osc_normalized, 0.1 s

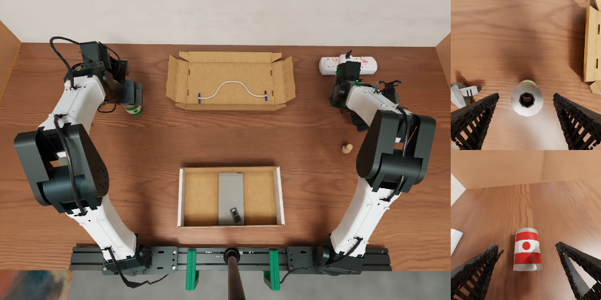R 438 -463 76, 4 -85 -52, -100 -3 -2, 91. L 484 336 88, 40 3 -92, 1 -100 -2, 89. Camera 65 30 790, 32 -1 -95, 0 -100 1

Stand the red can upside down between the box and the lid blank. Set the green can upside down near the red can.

[0.000, 0.000, 0.000, 0.000, 0.000, 0.000, -0.90, 0.000, 0.000, 0.000, 0.000, 0.000, 0.000, -0.86]
